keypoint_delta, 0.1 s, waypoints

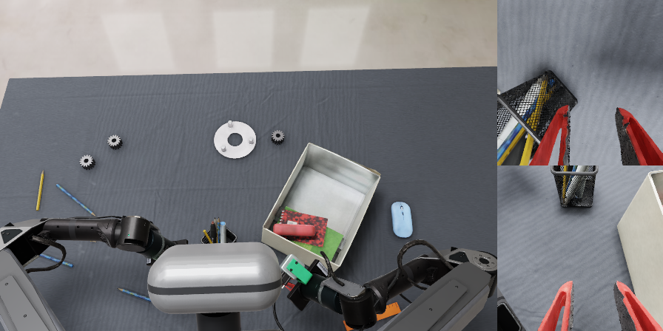R 96 1030 185, -50 76 41, 62 -1 79, 30. L -182 1099 246, 31 95 -3, -95 31 -7, 31. Camera 1208, 0 90 43, 100 0 0

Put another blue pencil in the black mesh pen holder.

R500500501497500495502501502 L413544484527484436517490493
